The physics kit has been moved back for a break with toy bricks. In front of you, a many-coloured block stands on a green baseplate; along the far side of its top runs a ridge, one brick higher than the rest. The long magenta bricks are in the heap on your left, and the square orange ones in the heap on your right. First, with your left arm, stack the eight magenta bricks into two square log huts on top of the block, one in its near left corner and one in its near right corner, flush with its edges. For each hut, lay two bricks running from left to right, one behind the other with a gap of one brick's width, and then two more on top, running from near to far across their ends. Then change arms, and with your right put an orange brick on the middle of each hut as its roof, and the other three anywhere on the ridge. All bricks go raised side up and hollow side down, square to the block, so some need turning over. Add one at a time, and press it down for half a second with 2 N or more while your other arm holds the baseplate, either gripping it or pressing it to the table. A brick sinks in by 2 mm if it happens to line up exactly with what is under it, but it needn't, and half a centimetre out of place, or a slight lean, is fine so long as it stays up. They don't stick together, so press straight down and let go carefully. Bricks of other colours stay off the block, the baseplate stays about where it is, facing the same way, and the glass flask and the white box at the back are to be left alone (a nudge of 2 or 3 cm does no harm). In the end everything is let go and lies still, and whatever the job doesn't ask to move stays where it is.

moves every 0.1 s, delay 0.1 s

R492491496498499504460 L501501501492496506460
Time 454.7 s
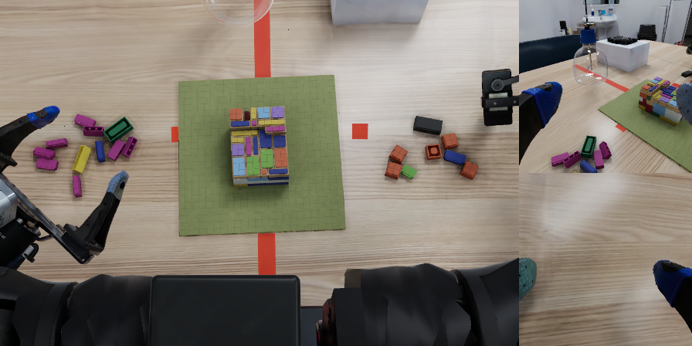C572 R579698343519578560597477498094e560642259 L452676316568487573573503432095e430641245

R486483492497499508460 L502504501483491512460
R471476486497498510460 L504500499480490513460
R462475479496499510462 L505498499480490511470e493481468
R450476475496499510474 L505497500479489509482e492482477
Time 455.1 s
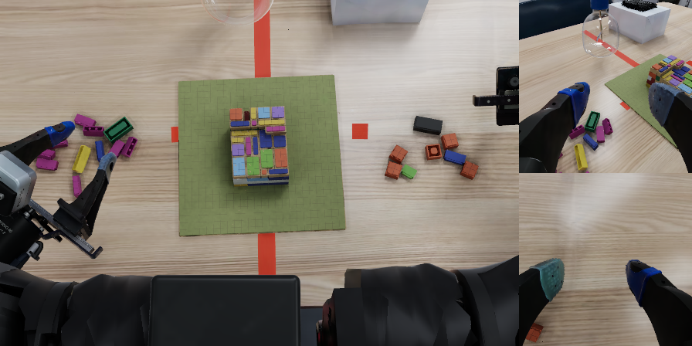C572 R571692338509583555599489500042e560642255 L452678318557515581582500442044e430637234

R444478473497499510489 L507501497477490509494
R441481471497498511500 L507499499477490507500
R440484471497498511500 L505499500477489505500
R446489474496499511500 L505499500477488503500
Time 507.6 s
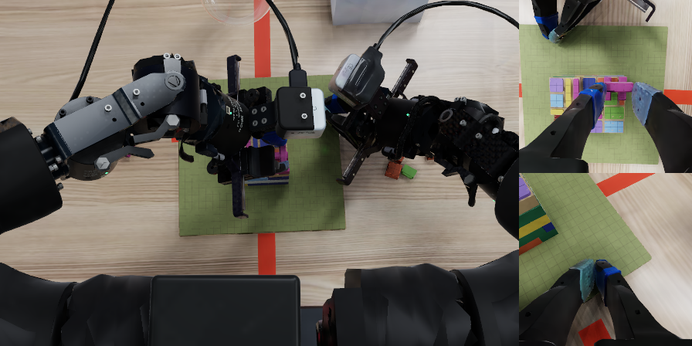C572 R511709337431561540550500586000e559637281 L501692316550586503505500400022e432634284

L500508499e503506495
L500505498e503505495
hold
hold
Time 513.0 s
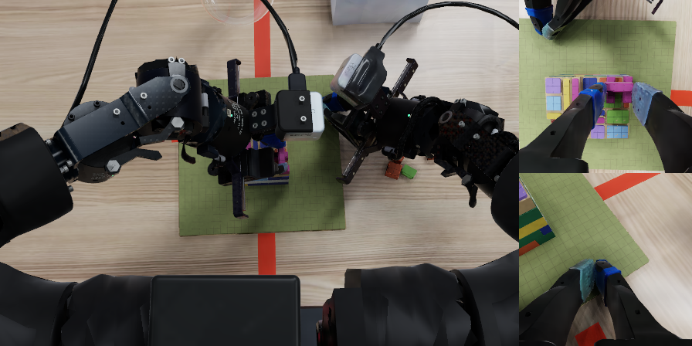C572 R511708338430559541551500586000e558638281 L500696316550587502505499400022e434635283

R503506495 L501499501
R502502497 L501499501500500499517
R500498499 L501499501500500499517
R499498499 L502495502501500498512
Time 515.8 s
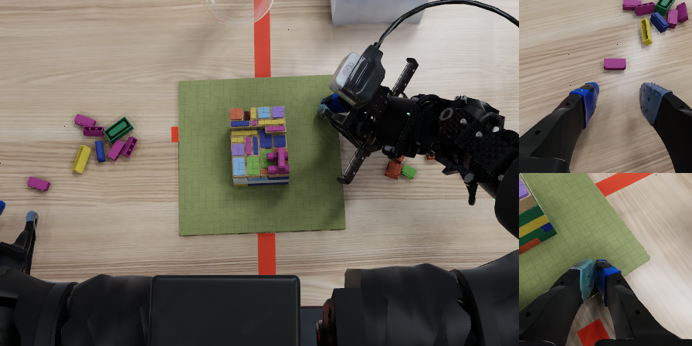C572 R511708337432561540550501586000e559637281 L426703305526552581595500470034e412624248

L501495505503500499500
L501495505
L501496505
L501497504
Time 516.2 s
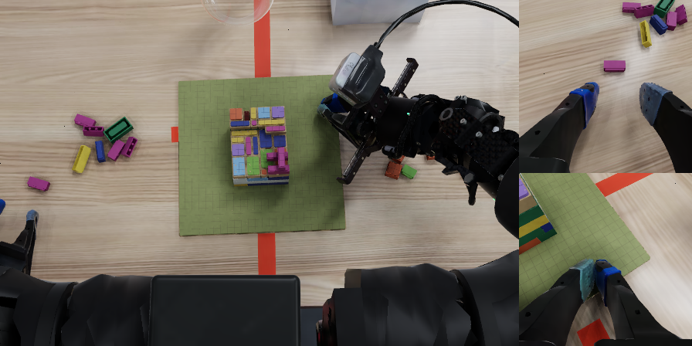C572 R511708337432561540550501586000e559637281 L426702305526551582595500469034e412624248

L500498503
L500499502
hold
hold
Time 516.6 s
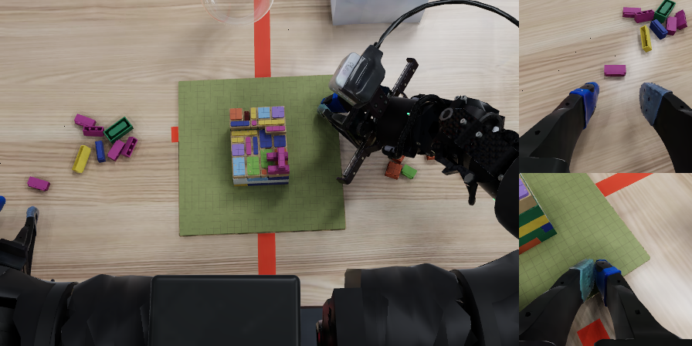C572 R511708337432561540550501586000e559637281 L426702306526550583595500470034e412624248

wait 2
L503503507
L505505515
L506507519500499500500
L505508518
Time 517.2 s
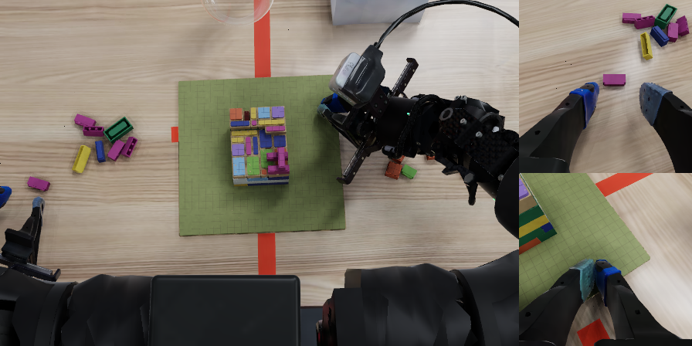C572 R511708337432561540550501586000e559637281 L428703310526549583595500470034e413626249

L503510510
L501511503
L499511499
L499508499
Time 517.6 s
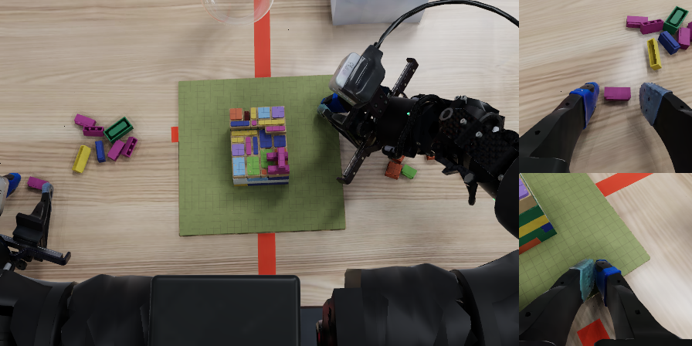C572 R511708337432561540550501586000e559637281 L429706314526549583596500471034e416630252

L500506499
L500504498
L501502498499500500479
L500502498499500500479
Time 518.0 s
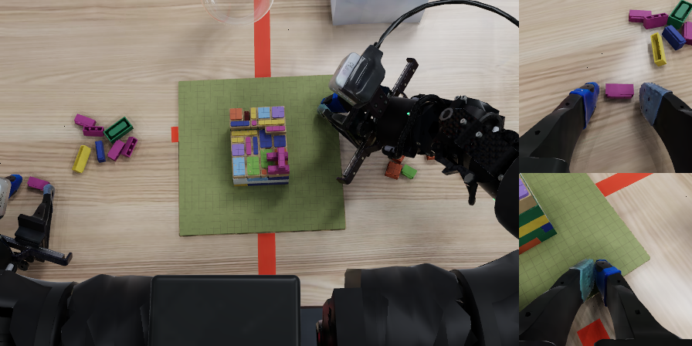C572 R511708337432561540550501586000e559637281 L428708314525549583596500471030e418632252

L500502498499500500488
L500501498499500500492
L501501499500500500492
L500501499500500501492
L501496498
L501491499
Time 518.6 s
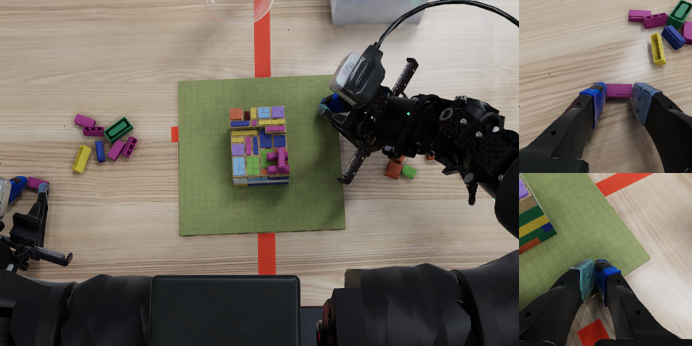C572 R511708337432561540550501586000e559637281 L429708314525549584596501471022e417631252

L500492499490505503490
L499495500481509507490
L499493503480512509490
L503494502480512509490
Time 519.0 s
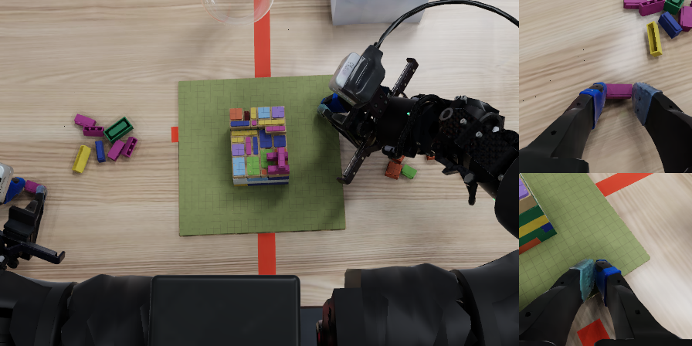C572 R511708337432561540550501586000e559637281 L428707313528565570593500463022e412624253

L503496500480512511490
L504495502481512512490
L504497502481512513490
L504497502481512513490
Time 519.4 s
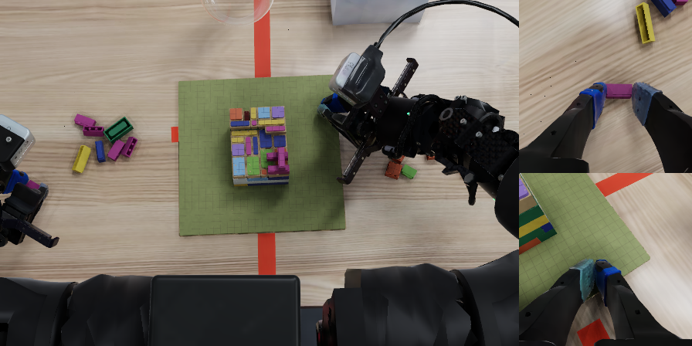C572 R511708337432561540550501586000e559637281 L429706312525587542586500448022e409619258

L503498502482512514490
L505499503483512514490
L505500503484512515490
L504501503484512516490
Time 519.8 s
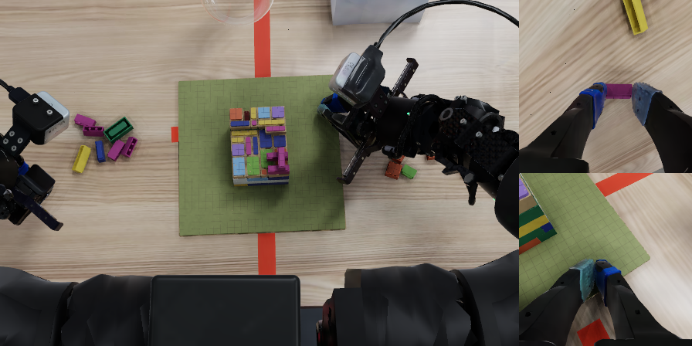C572 R511708337432561540550501586000e559637281 L430706311511599512576500435022e411621265

L502501502484512517490
L501501502485511518490
L501501502486511519490
L501502502486512520490
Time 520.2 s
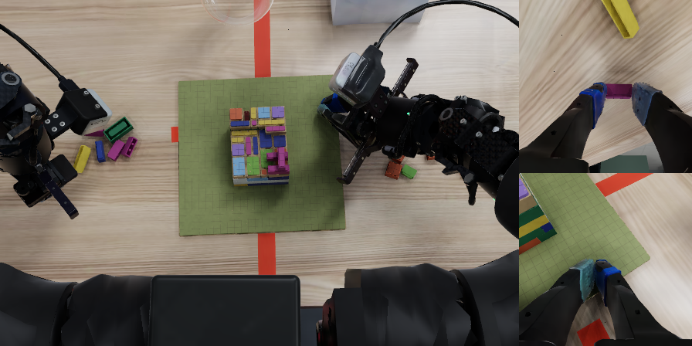C572 R511708337432561540550501586000e559637281 L431707311487598489564500423022e419627276

L501502502487512520490e534518520
L500502501488511521490e536518517
L501505500493505512490
L500507500498501504490
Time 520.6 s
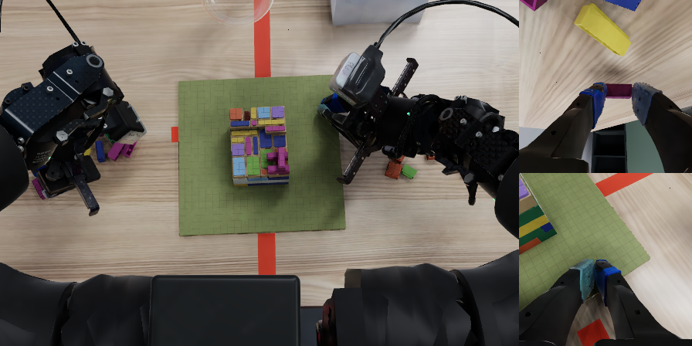C572 R511708337432561540550501586000e559637281 L432708311459588476551500414022e430632284

L496505502
L498503501
L501502501500500499514
L500501501500500499512
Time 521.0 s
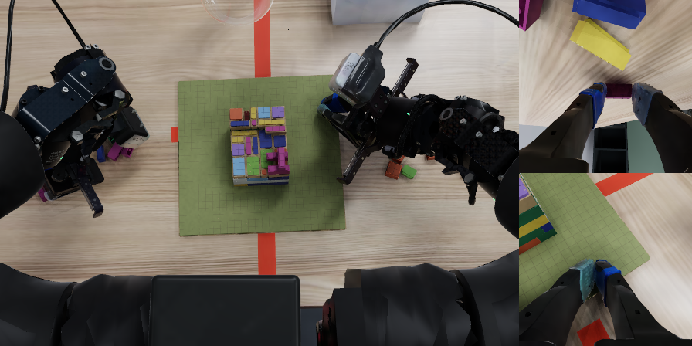C572 R511708337432561540550501586000e559637281 L431709311457587475551500414023e433634285

L500500501501500500509
hold
hold
hold
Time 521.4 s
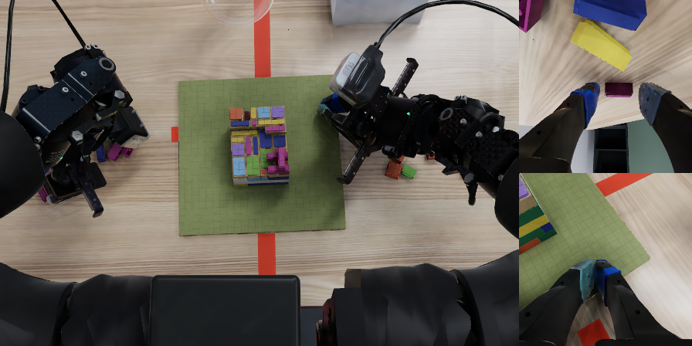C572 R511708337432561540550501586000e559637281 L431709311457587475551500414033e433634285

L500494500
L500488500
L500485501505500489500
L501484503512500478500
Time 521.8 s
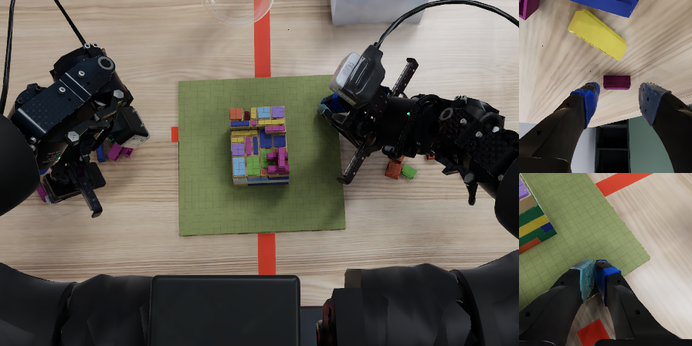C572 R511708337432561540550501586000e559637281 L431707311459588476550500413033e430632283

L498483501514499475500
L501484498514500474500
L500485498514500474500
L495485496514500475500
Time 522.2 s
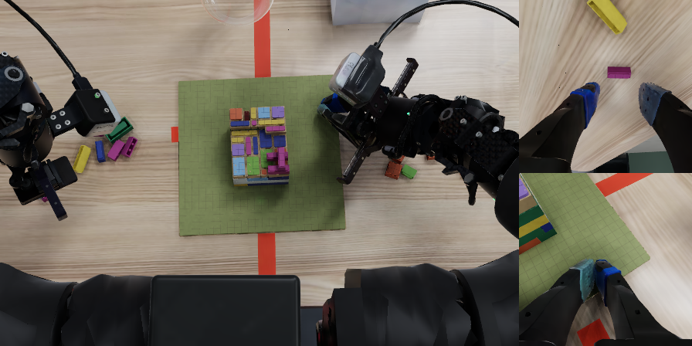C572 R511708337432561540550501586000e559637281 L432701312492600496550500414033e415624272

L492491495514500475500
L488497494513500476500
L485503492512499476500
L482505492513499476500
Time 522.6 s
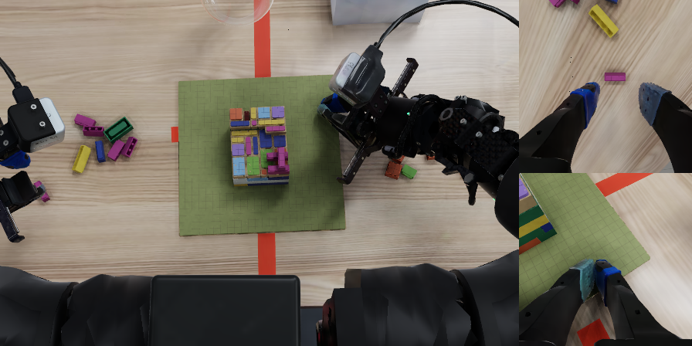C572 R511708337432561540550501586000e559637281 L431698311530594517549500413033e408615262

L486509494507499487500
L490513496
L502508500
L502503500
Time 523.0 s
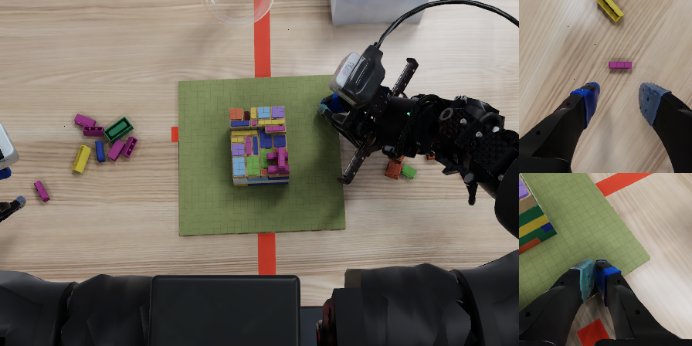C572 R511708337432561540550501586000e559637281 L426701309544586526550501413033e408616260

hold
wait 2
L505506502
L512512505500499501500
L511514503
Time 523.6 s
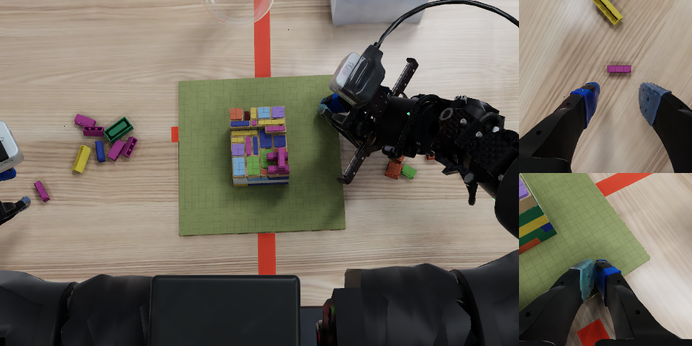C572 R511708337432561540550501586000e559637281 L427703310543586526550501413033e408617260

L505512501
L499510500
L499508501
L501505501
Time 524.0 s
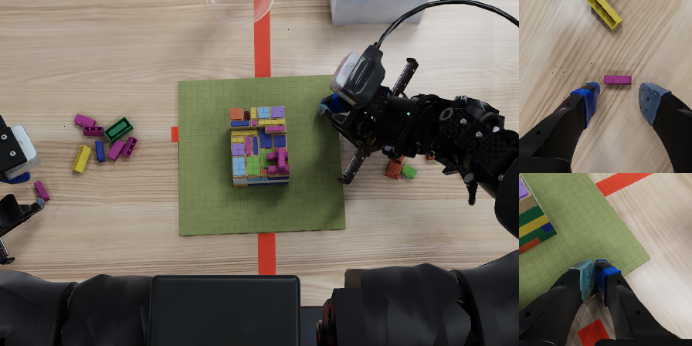C572 R511708337432561540550501586000e559637281 L429707310543587526551500414033e410621262

L500503501
L501502501500500500480e500498505
L501501500500500500480e500498505
L501500500500500500488
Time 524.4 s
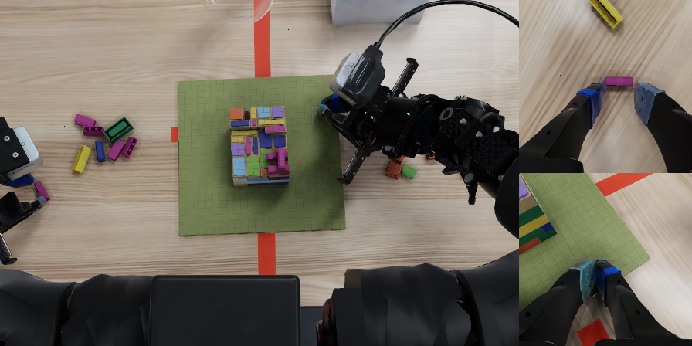C572 R511708337432561540550501586000e559637281 L429709310543587526550501414024e411622263

L500500500500500500492
L500500500500500500492
L500500500500500500492
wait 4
L500495500
L500490499
L503482500500503500490
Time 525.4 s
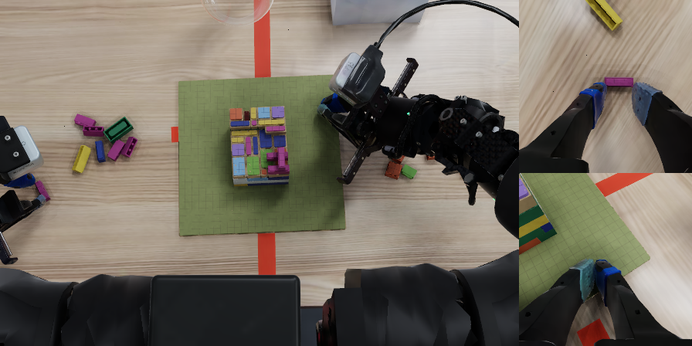C572 R511708337432561540550501586000e559637281 L429708310543587525550500414022e410620263

L506478500500507499490
L520471504501508499490
L532468505501508500490
L548471505501510498490
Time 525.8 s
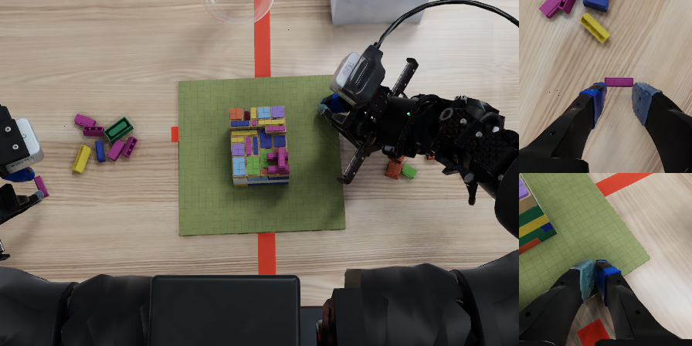C572 R511708337432561540550501586000e559637281 L434699310544587521543500410022e408615262

L553476505501510498490
L556483504501509499490
L560486505502509498490
L560490504501510498490
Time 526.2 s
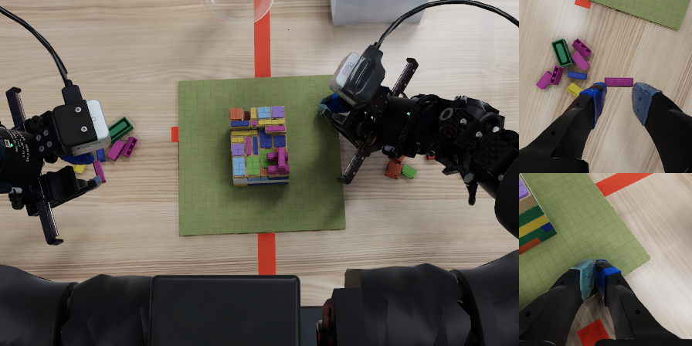C572 R511708337432561540550501586000e559637281 L453691311546588515532500405022e409616264

L559492504501510499490
L559495504501509499490
L559497502500509498490
L556499502500509499490
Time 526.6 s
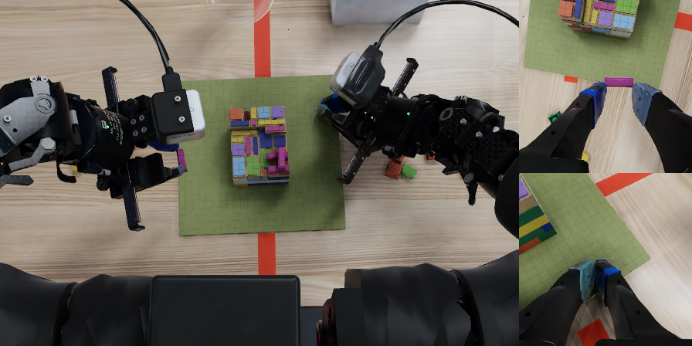C572 R511708337432561540550501586000e559637281 L476689314548587510520501402022e416624272

L553501503500509499490
L540503503500509500490
L529504502500509500490
L513506502501505500490
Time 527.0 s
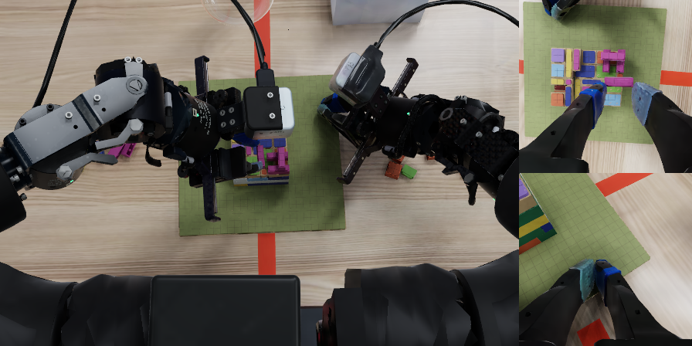C572 R511708337432561540550501586000e559637281 L495689315551586504507500400022e426631281

L504509502
L500506500
L500503498
L502500498
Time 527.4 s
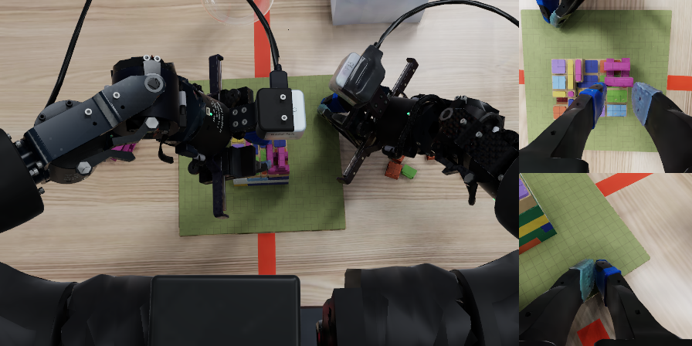C572 R511708337432561540550501586000e559637281 L496692316550587504505501400022e429633282

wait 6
L500501500499500500490
L501503500
L501506501
L500508500
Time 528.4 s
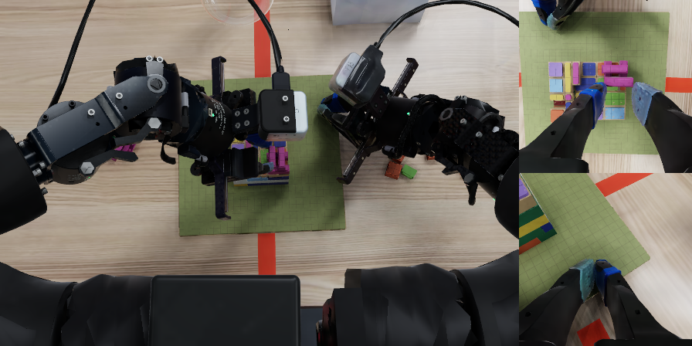C572 R511708337432561540550501586000e559637281 L497692316551586503504501400022e429633282

L499508499
L499507500
L500504500
L500502500
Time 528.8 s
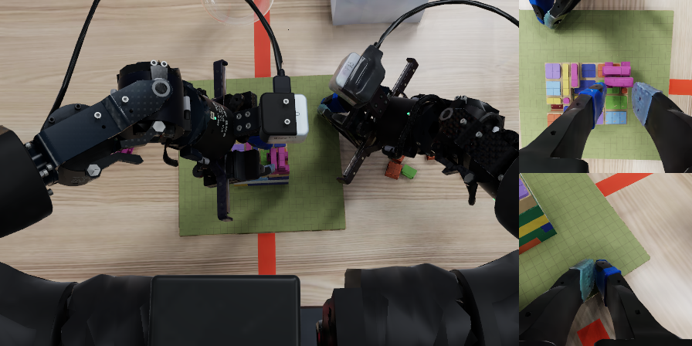C572 R511708337432561540550501586000e559637281 L497695316551586503504500400022e430634282

hold
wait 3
L499501500499500502490
L499500501
hold
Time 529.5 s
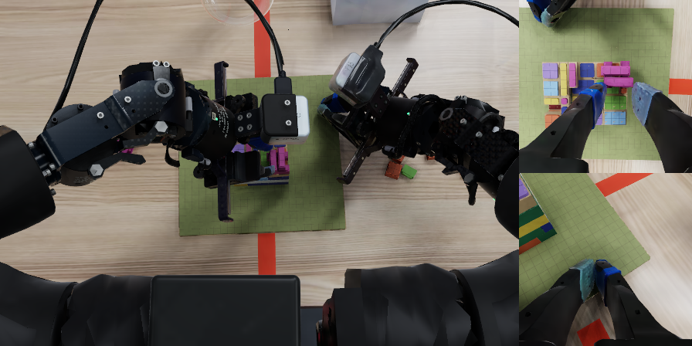C572 R511708337432561540550501586000e559637281 L497695316550587502504500400022e431634282

L499500502
hold
hold
hold
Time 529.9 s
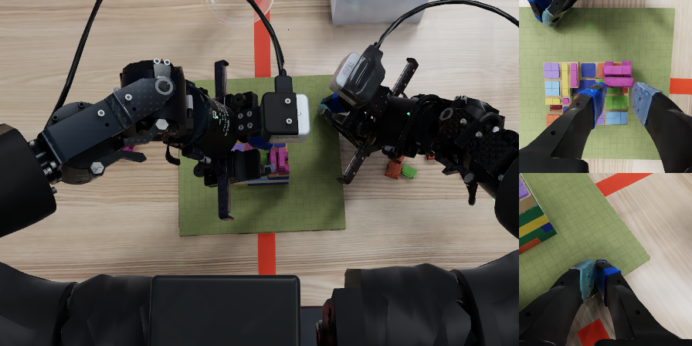C572 R511708337432561540550501586000e559637281 L497695316549587502504500400022e431634283

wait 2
R500501500
R500502499
R502505497 L499502500500499501490
R502508495 L497503499500499502490
R502508495 L495505498500500502490
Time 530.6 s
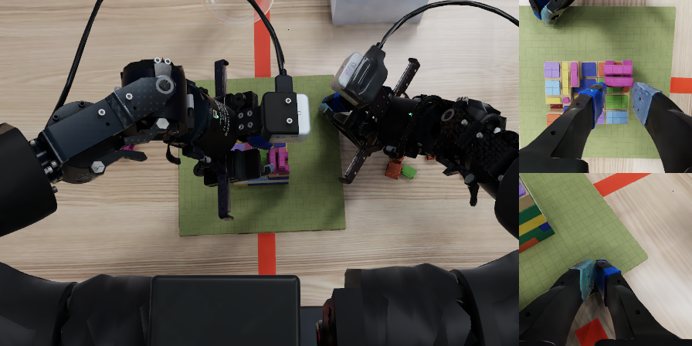C572 R512708338431560541551500586000e559637281 L497695316549587502505500400022e431634283

R502507495 L493506497500500503490
R502507494499498497500 L495506497
R502507494499498497500 L495505497
R502507494498499497500 L495505497
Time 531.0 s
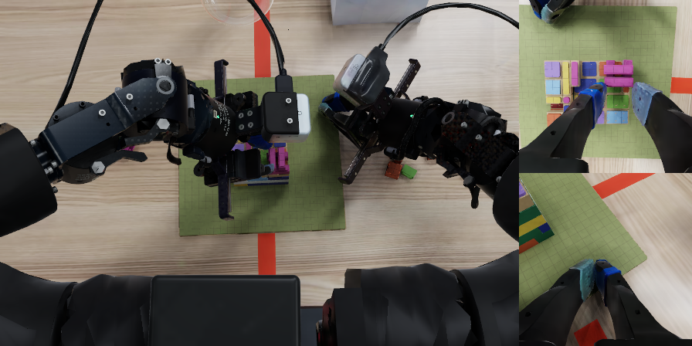C572 R511708338430558542551500586000e558638281 L497695316548587502505500400022e431634283

R502507495498499497500 L495505497
R502507495498499497500 L495505497
R502507495498499497500 L495505497
R502507495498499497500 L495505497
R502507495498499497500 L496505497
R502507495498499497500 L496505497
R502507495498499497500 L496505497
R502507495498499497500 L496505497
R502507495498499497500 L496505497
R502507495498499497500 L495505497
R502507495498499497500 L496505497
R502507495498499497500 L496505497
R502507495498499497500 L499501499500500501490
R502507495498499497500 L502498501500500500490
R502507495498499497500 L502498501
R502507495498499497500 L501499501
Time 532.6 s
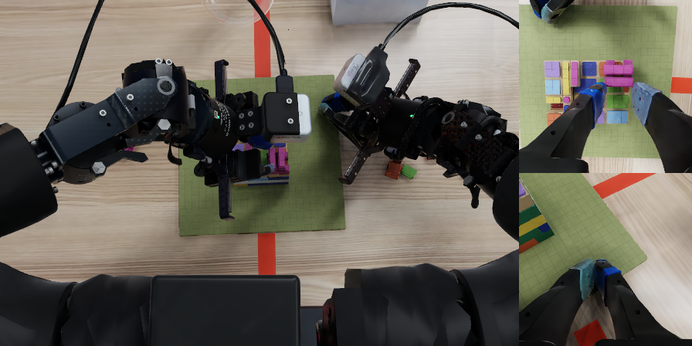C572 R511708338430558541551500586000e558638281 L497695316548588502505500400022e431634283

R501503497498499497500 L501496502
R499498499498499497500 L501494501
L501494502
R498499499 L503494502
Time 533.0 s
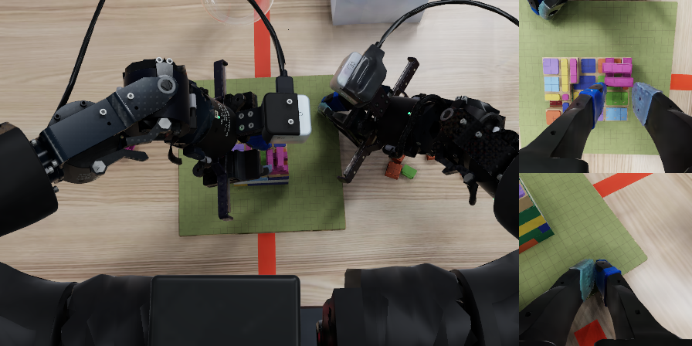C572 R511709338432561540551500586000e559637281 L496695316546589502505500400022e431634283

L502496503
L502496503
L503495503
L503495503
L502496502
L501498502
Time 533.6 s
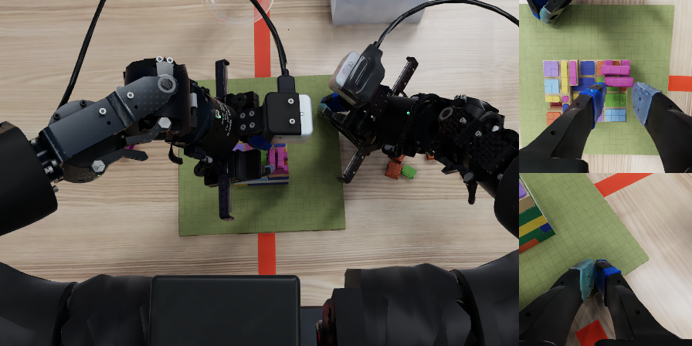C572 R511708338432561540550500586000e559637281 L497695316547588502504500400022e431634283

hold
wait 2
L502502498500500498490
L503505496499501497490
L501506495
